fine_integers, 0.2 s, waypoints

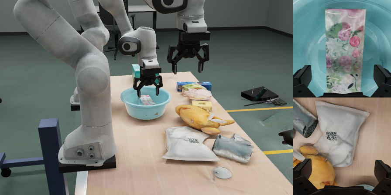R 335 -248 336, 2 2 -100, -100 2 -2, 85. L 250 89 101, 2 -7 -100, -99 -11 -2, 84. Camera 36 -1167 658, 15 90 -41, 99 -16 1
33540,-24833,33616,-21749,22232,-24,8495,25010,8934,10137,23108,-20773,944,8406

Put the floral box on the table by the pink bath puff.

33537,-24834,33613,-21749,22233,-23,8496,24840,8336,5723,22750,-20916,787,8414
